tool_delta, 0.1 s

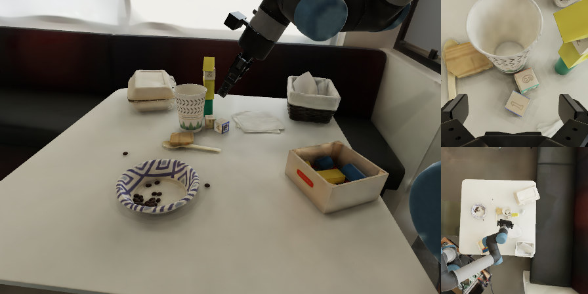R 23 229 659, -48 87 10, 27 4 96, 85. Camera 355, 2 52 85, 100 -3 0

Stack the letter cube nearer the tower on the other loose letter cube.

R490513519500504491500
